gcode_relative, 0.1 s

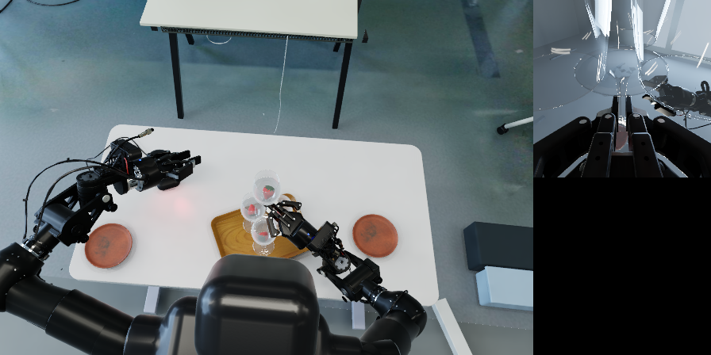R 408 -6 258, 53 81 27, -84 55 -1, 10. L 454 196 395, 64 -65 -42, -52 -76 38, 44. Camera -41 -29 1293, 45 3 -89, 10 -100 2

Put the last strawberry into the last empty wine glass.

T1 G91 G1 X0.0 Y0.0 Z0.0 A0.0 B0.0 C0.0 S0.3
T2 G91 G1 X0.0 Y0.0 Z0.0 A0.0 B0.0 C0.0 S44.1
